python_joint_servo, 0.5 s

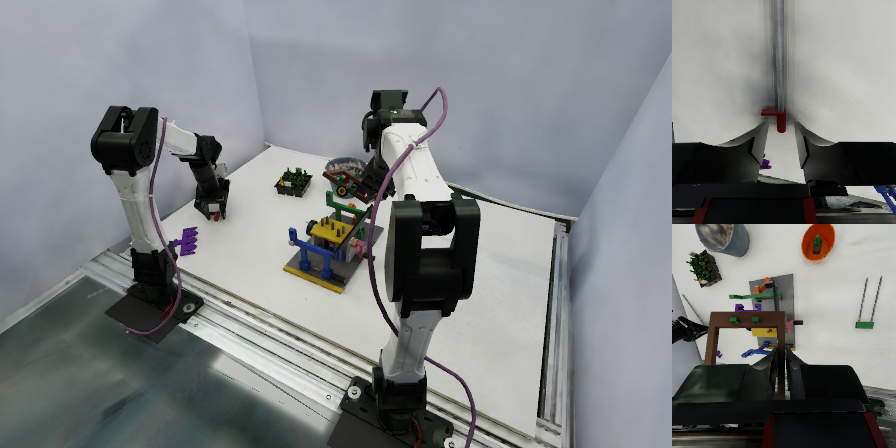R joints 30 88 92 -57 5 37, 323 -112 246, 56 22 -80, -6 -95 -31, 11. L joints 19 101 61 -36 -3 -11, 304 416 19, 22 13 -97, 52 -85 0, 44. Camera -290 -340 692, 68 37 -63, 47 -88 -1
right.servo_j([0.517, 1.532, 1.609, -0.998, 0.087, 0.652])
right.gripper.move(0.011)
left.servo_j([0.337, 1.757, 1.065, -0.623, -0.055, -0.194])
left.gripper.move(0.044)

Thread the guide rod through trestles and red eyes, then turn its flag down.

right.gripper.move(0.000)
left.servo_j([0.327, 1.730, 1.094, -0.699, -0.065, -0.212])
left.gripper.move(0.000)
